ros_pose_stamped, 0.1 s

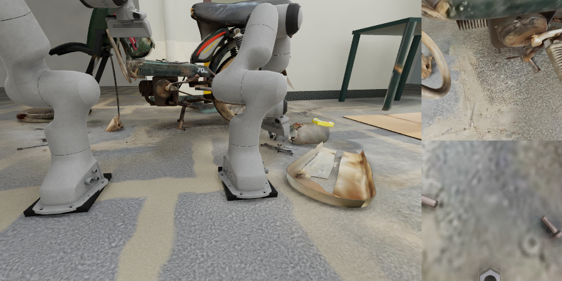R 388 -609 21, 4 -13 -99, -94 -33 0, 28. L 454 160 522, 32 -5 -95, -16 -99 0, 16. Camera -646 -98 403, 93 -11 -35, -12 -99 0
right_pose: {position: {x: 0.3881, y: -0.6093, z: 0.0212}, orientation: {x: 0.813, y: -0.578, z: 0.055, w: 0.042}}
right_gripper: {position: 0.0278}
left_pose: {position: {x: 0.4539, y: 0.1603, z: 0.5223}, orientation: {x: 0.983, y: -0.078, z: 0.163, w: 0.011}}
left_gripper: {position: 0.0157}

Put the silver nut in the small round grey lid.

right_pose: {position: {x: 0.3906, y: -0.6144, z: 0.0143}, orientation: {x: 0.818, y: -0.571, z: 0.056, w: 0.040}}
right_gripper: {position: 0.0297}
left_pose: {position: {x: 0.4541, y: 0.1601, z: 0.5223}, orientation: {x: 0.983, y: -0.078, z: 0.164, w: 0.011}}
left_gripper: {position: 0.0181}
